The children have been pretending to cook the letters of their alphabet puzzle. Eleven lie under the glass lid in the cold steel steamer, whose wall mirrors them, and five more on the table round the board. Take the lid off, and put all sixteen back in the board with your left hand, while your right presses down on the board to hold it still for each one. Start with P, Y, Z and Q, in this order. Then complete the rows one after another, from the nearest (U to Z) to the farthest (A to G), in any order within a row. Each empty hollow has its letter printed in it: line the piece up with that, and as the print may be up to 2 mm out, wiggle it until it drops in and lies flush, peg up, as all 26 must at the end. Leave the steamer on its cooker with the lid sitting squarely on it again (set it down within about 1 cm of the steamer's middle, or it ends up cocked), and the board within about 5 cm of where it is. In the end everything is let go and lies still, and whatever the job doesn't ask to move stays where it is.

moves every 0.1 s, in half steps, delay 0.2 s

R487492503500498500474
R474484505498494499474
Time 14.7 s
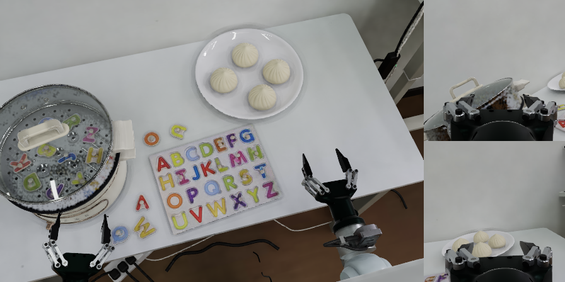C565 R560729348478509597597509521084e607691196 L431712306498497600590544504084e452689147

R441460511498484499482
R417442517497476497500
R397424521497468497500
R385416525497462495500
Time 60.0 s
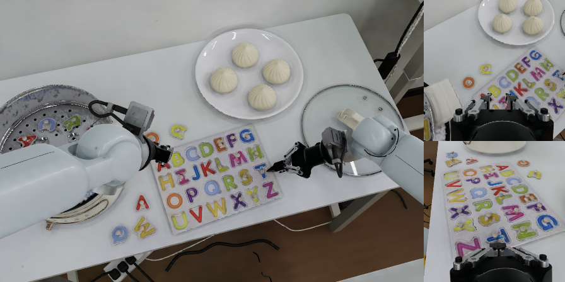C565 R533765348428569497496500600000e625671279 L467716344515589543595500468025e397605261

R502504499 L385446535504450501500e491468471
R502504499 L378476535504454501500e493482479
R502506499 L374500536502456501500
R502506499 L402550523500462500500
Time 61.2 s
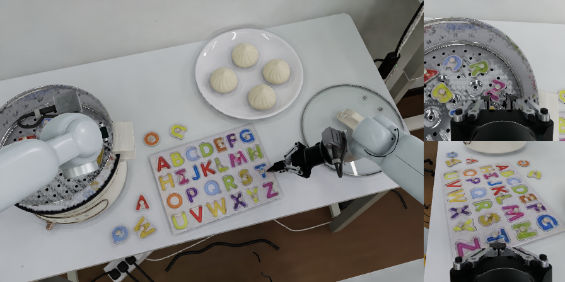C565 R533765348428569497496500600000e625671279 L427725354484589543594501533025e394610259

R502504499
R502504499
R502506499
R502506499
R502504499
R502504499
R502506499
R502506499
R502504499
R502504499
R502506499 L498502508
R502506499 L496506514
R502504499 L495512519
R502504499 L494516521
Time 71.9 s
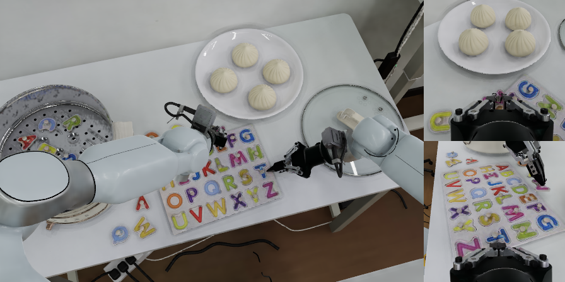C565 R533765348428570497496500600000e625671279 L504755372529580552588499453008e430637288

R502504499 L543496443498560501493e501488502
R502504499 L548494445498560501493e509498505
R502504499 L550496445498560499493
R502504499 L556498441498562499493
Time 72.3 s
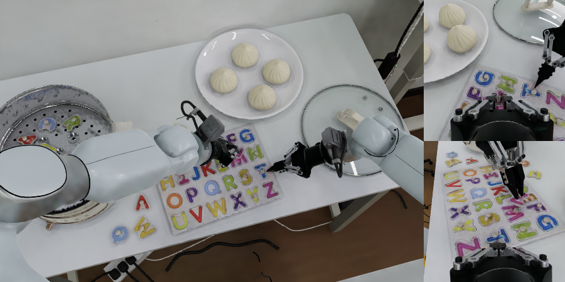C565 R533765348428570497496500600000e625671279 L515755357549581531558497418008e430632289

R502504499 L554498440499560502493
R502504499 L558498439499558504493e544512512
R502504499 L563500430499558504493e532538505
R502504499 L554518448498540499493
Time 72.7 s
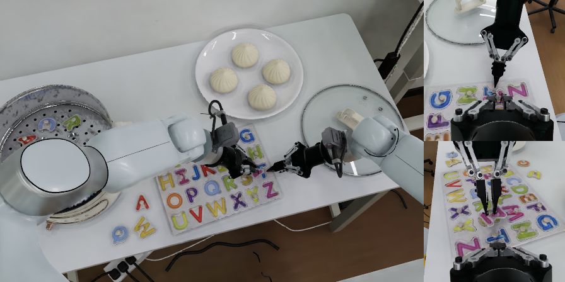C565 R533765348428570497496500600000e625671279 L527755343557582505516495401008e437633291

R502504499 L538538469499524498493
R502504499 L515538490499510498493
R502504499 L509524498
R502504499 L501508504
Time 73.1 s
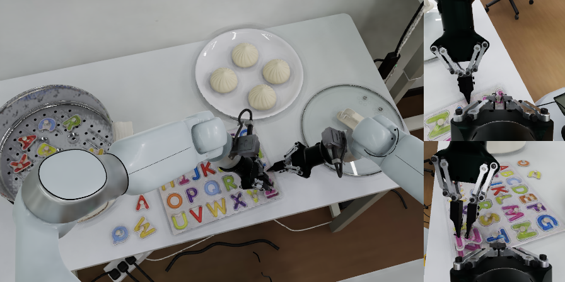C565 R533765348428570497496500600000e625671279 L535760333555583489489494401008e441644290

R502504499
R502504499
R502504499
R502504499
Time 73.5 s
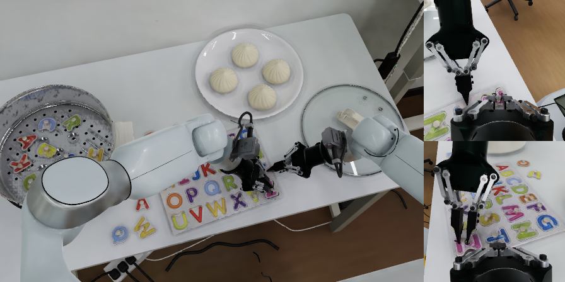C565 R533765348428570497496500600000e625671279 L535762334555582489489494401008e441648289

R502504499
R502504499
R502504499
R502504499
R502504499
R502504499
R502504499
R502504499
R502504499 L502500499
R502504499 L504500499500502500493
R502504499 L504502499
R502504499 L504504499
R502504499 L502506494
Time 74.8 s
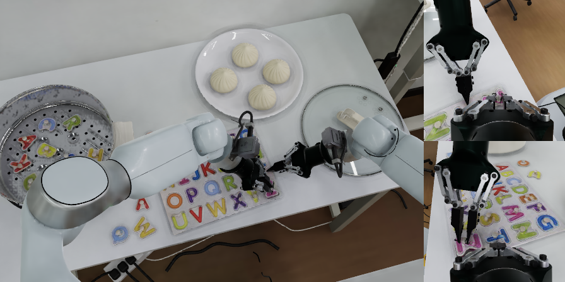C565 R533765348428570497496500600000e625671279 L535761334555582489488494401008e441649289

R502504499 L501506496
R502504499 L501506496
R502504499 L501506496
R502504499 L502506499
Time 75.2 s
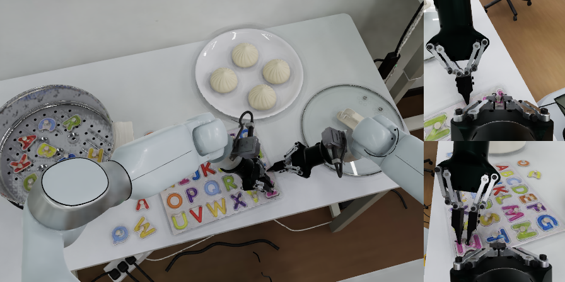C565 R533765348428570497496500600000e625671279 L536762334556582489488494401008e441649289

R502504499 L502506499
R502504499 L502504499
R502504499 L502502499
R502504499 L505502497
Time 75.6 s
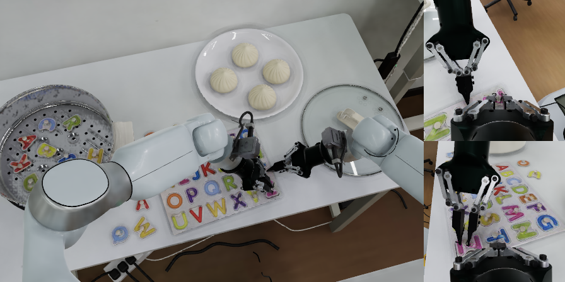C565 R533765348428570497496500600000e625671279 L536762334556582489488494401008e441650289

R502504499 L505504495
R502504499 L503504497
R502504499 L501504498501500496493
R502504499 L501504498
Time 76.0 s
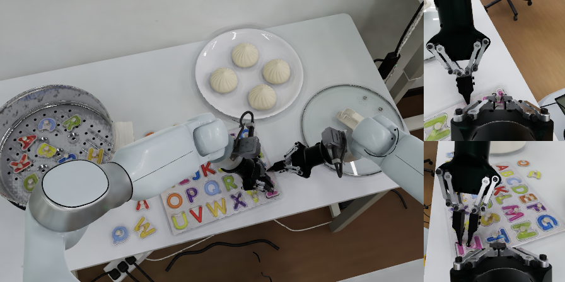C565 R533765348428570497496500600000e625671279 L536762334556582489488494401008e441651289

R502504499 L501506496504500495493
R502504499 L502506494505500495493
R502504499 L500506494504500495493e494496500
R502504499 L500504494e501494502
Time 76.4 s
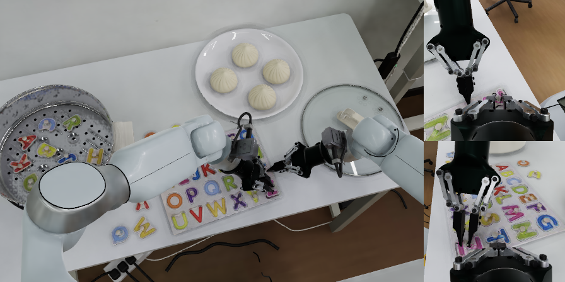C565 R533765348428570497496500600000e625671279 L536763334558581490488497401008e440652288

R502504499 L497506497
R502504499 L499504498
R502504499 L501504498
R502504499 L500504500
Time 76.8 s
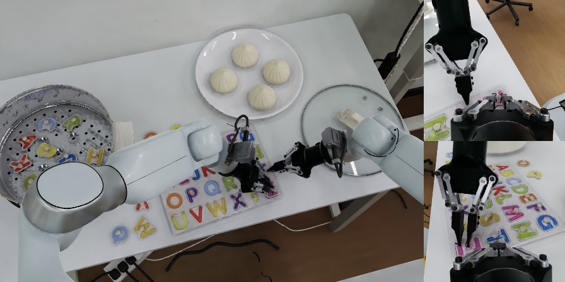C565 R533765348428570497496500600000e625671279 L536763334560580491488498401008e440651288

R502504499
R502504499 L499504498
R502504499 L499504498
R502504499
R502504499
R502504499
R502504499
R502504499
R502504499 L500500500
R502504499 L500498500
R502504499
R502504499 L500496500
R502504499 L498496499498500501493
R502504499 L498494499496500505493
R502504499 L498494499496502507493e514486508
R502504499 L498494499495502505493e511494505
R502504499 L498492499495502505493
R502504499 L500492500495502503493
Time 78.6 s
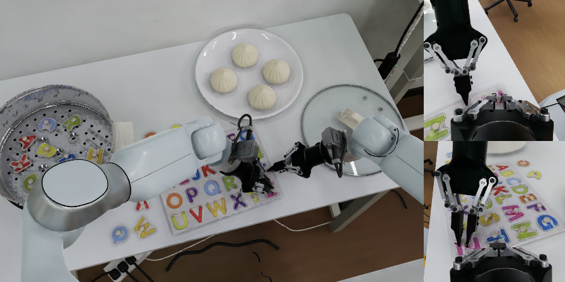C565 R533765348428570497496500600000e625671279 L536763333557582489487496401008e441650289

R502504499 L506494502
R502504499 L505494504
R502504499 L503496503
R502504499 L504496501
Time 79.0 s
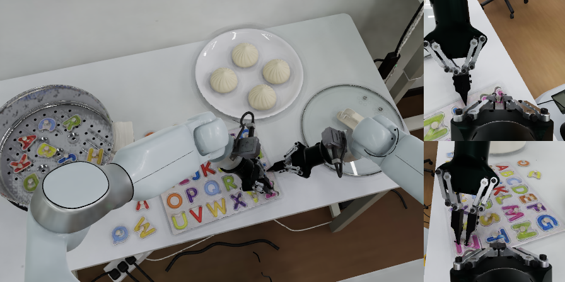C565 R533765348428570497496500600000e625671279 L535763333554583486486493401008e442652288

R502504499 L504498501
R502504499
R502504499 L502500501
R502504499 L501500502
R502504499 L502500501
